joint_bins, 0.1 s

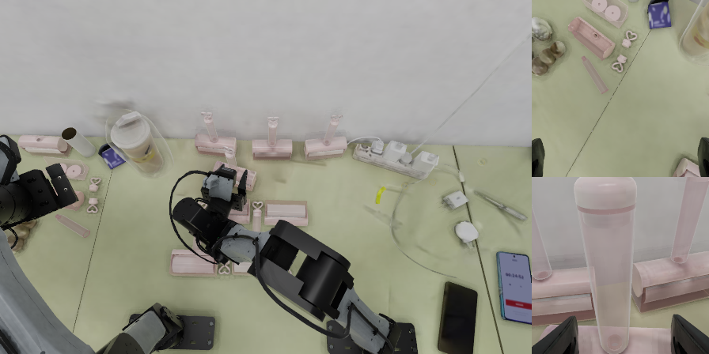R joints 60 131 71 28 71 29, 377 105 91, 96 -23 -17, -23 -97 2, 59. L joints 40 77 98 -83 0 10, 216 410 314, 36 30 -88, 51 -85 -8, 98. Camera 57 11 811, 39 1 -92, 3 -100 0

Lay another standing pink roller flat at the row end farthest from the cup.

127 129 128 129 127 126 156 128 128 128 128 128 128 255
